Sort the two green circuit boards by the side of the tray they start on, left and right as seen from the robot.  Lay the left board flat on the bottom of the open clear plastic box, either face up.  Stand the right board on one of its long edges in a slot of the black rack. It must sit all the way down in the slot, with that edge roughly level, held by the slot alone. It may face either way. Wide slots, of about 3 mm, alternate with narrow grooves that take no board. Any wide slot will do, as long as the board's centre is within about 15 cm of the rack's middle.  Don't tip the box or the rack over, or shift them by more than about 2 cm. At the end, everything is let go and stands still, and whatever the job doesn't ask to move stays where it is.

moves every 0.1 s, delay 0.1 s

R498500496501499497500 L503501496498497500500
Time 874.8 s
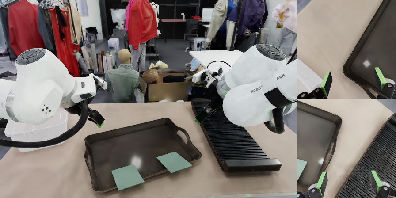C528 R554603403478584550575482564088e609496281 L448606400518586548586511449088e404497276

R496500492502497495500 L507502492496495500500
R492500482504495489492 L514503483493490500500
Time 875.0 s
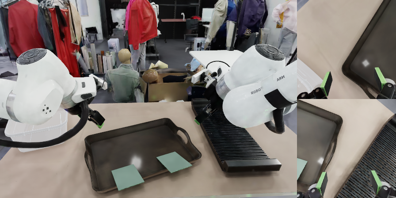C528 R553603402479584550573480565088e608496280 L449607399517587547587509452088e404497275

R490499476506494485492 L518504477491486499500
R489499473507494483487 L520506473489485500500
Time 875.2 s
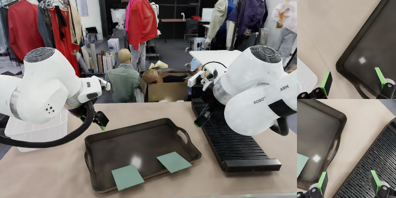C528 R551603398483584552568472568083e606496276 L452608395514589543591505459088e406497274

R489499474507493484494 L520506475489485500500
R489499475507493484489 L520505476489484500500
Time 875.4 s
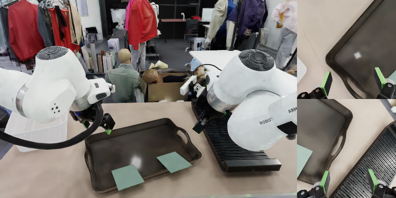C528 R549603393491583555560460570076e602498268 L457610389510593537595502469088e408497272

R488499474507493483494 L522505475489484500500
R489499474507493483488 L522506474489484500500
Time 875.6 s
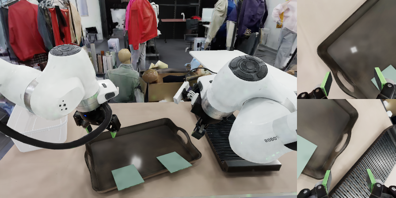C528 R546603387497581559550450571070e599500261 L461611384506595530598500481088e409497271

R488499475507493484493 L522507475489484499500
R488499475507493484488 L521507475489485499500
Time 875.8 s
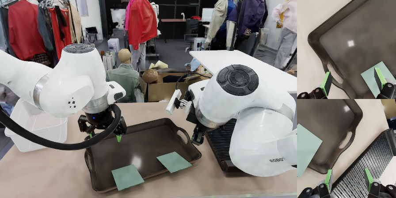C528 R543603380504577564536439571061e597503253 L467613377503598521600498496088e411497272

R488499475507493483494 L522507474488485499500
R488501474508493483492 L523506474488484499500
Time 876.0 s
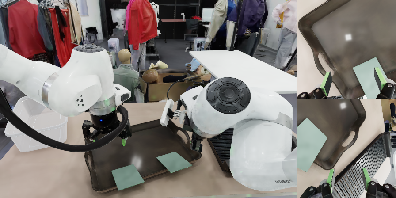C528 R541603376508574567527434570057e596505248 L470614373502599515600497505088e412497273

R487504474508492484500 L523506474489485499500
R487510475507493484500 L522506476490486499500
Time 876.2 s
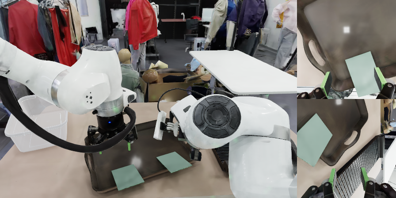C528 R538603371513568572514427567052e595508243 L474615367502600506599497517088e413497275

R489512478506494486500 L520505478491487499500
R492509486504496491500 L514503486493491499500
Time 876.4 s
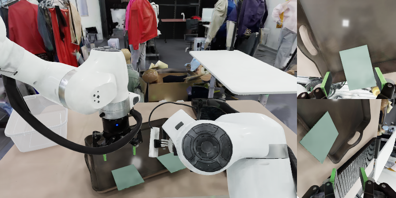C528 R536606365517563576502423564051e595511239 L479617362502600500596498527088e414497277

R494507490504497493500e496502498 L508501492496495500500
R495507491503497493500 L505500495498497500500
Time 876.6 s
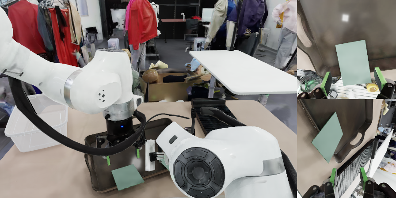C528 R534608362518560578495422562051e594512238 L481617360503600495594499533088e414497278

R493508490503497493500 L505501495498498500500
R495505493502497495500 L504501496498498500500
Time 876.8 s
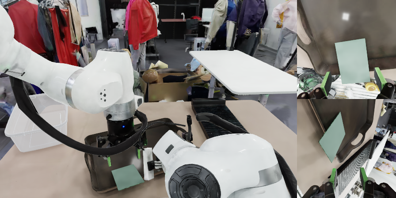C528 R533609360519557580489421560051e593512238 L482617359502600494594500535088e414497279

R496504494502498496500 L503501498
R497503496502499497500 L503500498499499500500
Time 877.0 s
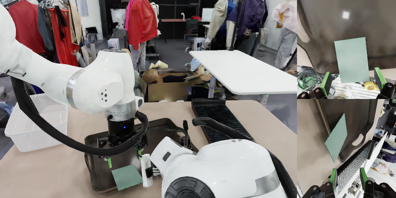C528 R532610358520556581485420559051e592512238 L482618358502600493593500536088e415497279

R497502496502499497500 L502500499
R497502497502498497500
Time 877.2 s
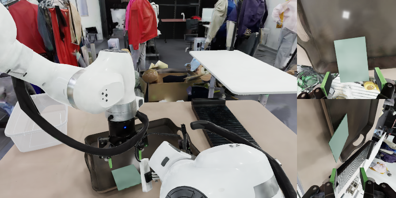C528 R532611357520554581483420558051e592513237 L483618358502600493593500536088e415497279

R497503496502498497500
R497503496502499497500
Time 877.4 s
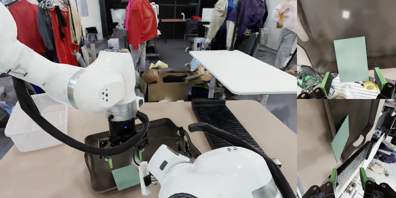C528 R531612356520553582480420557051e591513237 L483618358502600493593500537088e415497279

R498501498
hold
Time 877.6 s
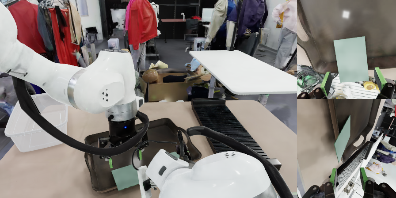C528 R531612355521552583478420556051e591514236 L483618358502600493593500536088e415497279

hold
hold
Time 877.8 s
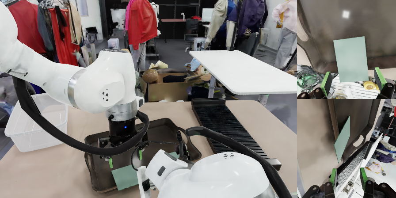C528 R531612355521552583478420555051e591514236 L483618358502600492593500537088e415497280

R499503502 L500503499
R499506504502500501500 L500507499
R496512507505500502500 L500515498
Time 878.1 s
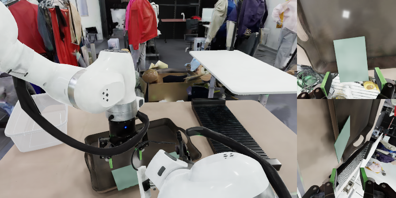C528 R531613356521551583479419555051e590514236 L483618358502600492593501537088e415498280

R495516510507499502500 L500520498
R493517512507499502500 L500522498
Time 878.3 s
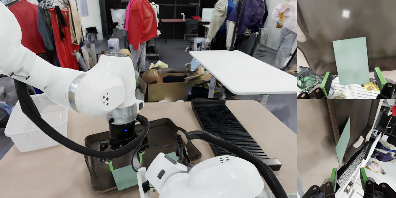C528 R530616357520549585480417552051e586517235 L483622357503600492593501537088e415498282

R493515514506500502500 L500520499
R493510514506500502500 L500518499
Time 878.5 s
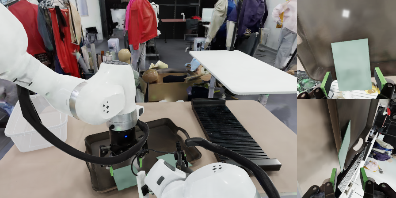C528 R529619360519545587481414548051e580521233 L483626356503600492593501537088e416498284

R493508514506500502500 L500517500
R495505510504499502500 L500512500
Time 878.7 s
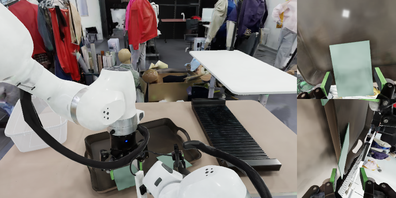C528 R528621363519541589483412545051e575525232 L483630356503600492593501537088e417498286

R496504506 L500508500
R498501502501500500460 L500503500501500500460
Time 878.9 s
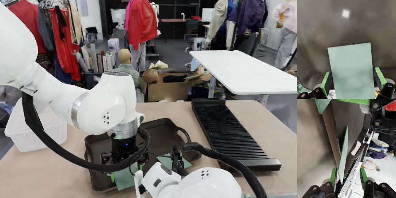C528 R527622364518539590483411542051e572529231 L483632356503600492593501537088e417498288

R499500501501500500460 L499502500501500500460
R499500500501500500460 L499501500500500500460
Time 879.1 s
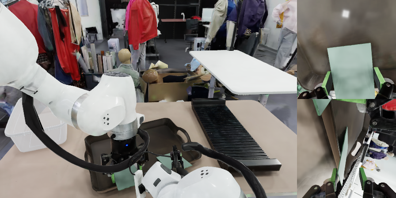C528 R527622365518539590483411542044e571529231 L483632356503600492593500537082e417499288

R500499500500500500462 L499501500500500500460
R500499500500500500471 L499502500500500500460
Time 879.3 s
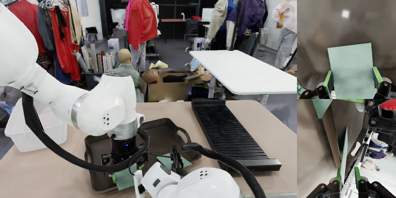C528 R527622365518539590484411542025e571529231 L483632356503600492593500537080e417499288

R500499500500500500480 L499502500500500500460
R499499500500499500489
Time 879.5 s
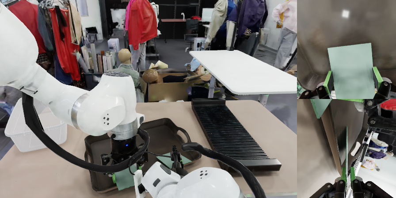C528 R527622365518539590484411542007e571529231 L483632356503600492593500537080e417499288

hold
R501492500500500501500 L499493500
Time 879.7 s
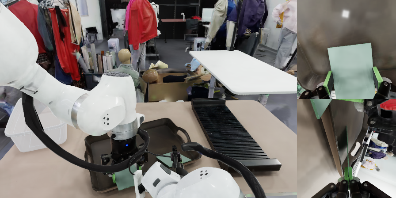C528 R527622365518539590484411542002e571529231 L483632356503600492593500537080e417498288

R504485501501501503500 L498484501
R511477503502504508499 L493465505502500501490
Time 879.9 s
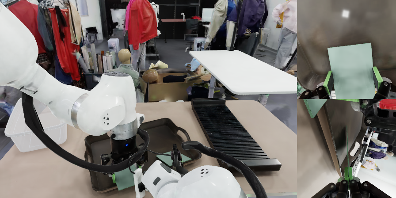C528 R527620365518539590485410541002e572529230 L483631356503600492593500537080e417498287

R517475504502506513499e521493493 L489452507504500501490
R516477505502505513499 L487455507504501501490
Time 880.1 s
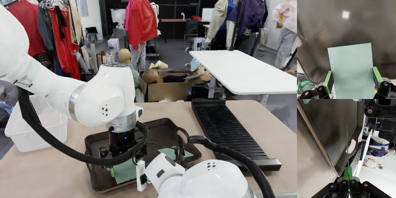C528 R529615366518539590494409540002e575527229 L482624358502600494593500537080e415498282

R511483503502503510499 L489467505503501501490
R509488502502503508499 L492478505502500501490
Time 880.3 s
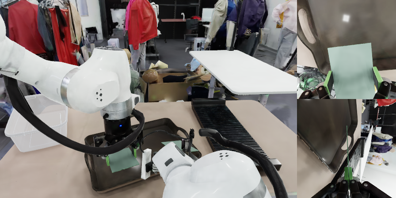C528 R532611367518539590503408539002e579526228 L479615359502600497593500537080e413497275

R507491502502503506499 L494480505
R505493501501502504499 L494483503502500501490
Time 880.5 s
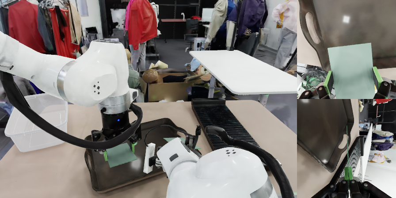C528 R534608368518539590509408538002e580527227 L478611360501600498593500537080e412497273

R504494501501501504499 L495487502
R503494501501501504499 L496489501
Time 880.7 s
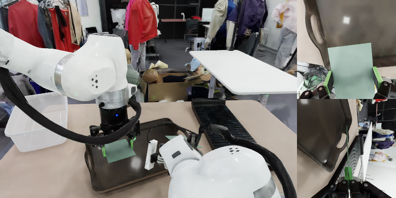C528 R535607368518539590512408537002e581527226 L477608361501600499593500537080e412497271

R503495501e505497500 L496490502501500501490
R502496500500501502499e504496502 L497490502
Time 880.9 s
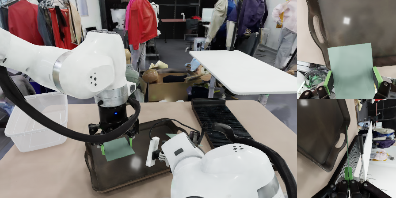C528 R536606369518539590515408536002e582527226 L476606361501600499593500537080e412498270

R503497500500501502499 L497491501
R503497500500501502499 L497491501502500501490
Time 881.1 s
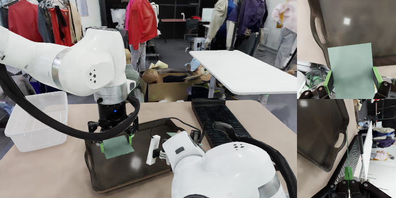C528 R536605369518539590517408536002e583526226 L476605362500600500593500537080e411498269

R503497500501501502499 L496490502
R502496500 L497493500
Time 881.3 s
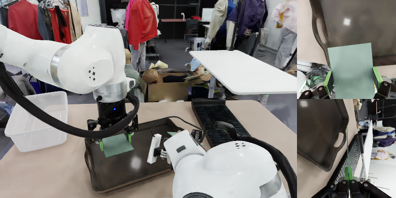C528 R537605369518539590518408536002e583526226 L475603362500600501593500537080e411498268

L498496500
L499498500
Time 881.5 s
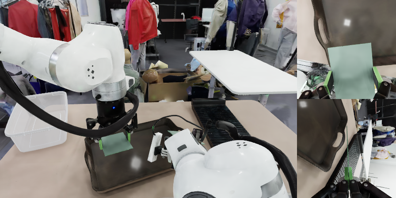C528 R537604369519539590519408535002e583526226 L475603362500600501593500537080e411498268

L499498500
L499498500
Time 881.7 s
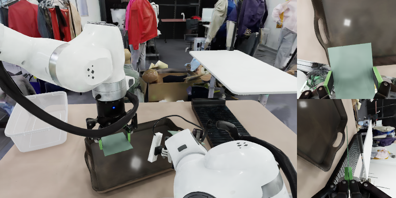C528 R537604369518539590519408535002e584526226 L475602362500600501593500537080e411498268

L499498500
L499498500
L499498500
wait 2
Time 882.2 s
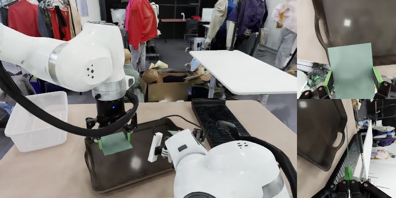C528 R537604369518539590519408535002e584526226 L475602362500600501593500537080e411498267

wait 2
R501500502501502502499 L496499503
R503499504503504503499 L491499507
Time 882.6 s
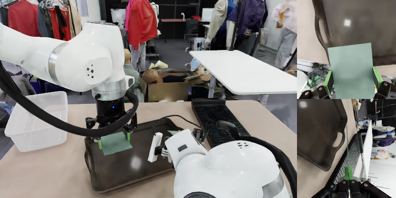C528 R537604369519539590520408535002e584527226 L474602362499600501593500537080e411498267

R507498508506509505499 L481500514501500501490
R509498511508512507499 L475500518502501501490
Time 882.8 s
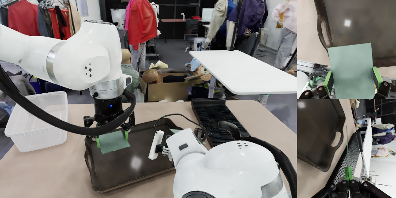C528 R539604370521537591524408532002e582528225 L472602364499600502593500537080e411498267

R509497512509514507499 L472500520
R509497512509514508499 L472500520502500500490
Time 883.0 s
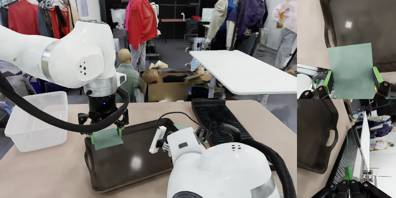C528 R541603372528533590532408524002e578531225 L466602368498600503593501537080e410498268

R504499507506508504499 L484501512
R505499507505508504499 L484501512502500500490
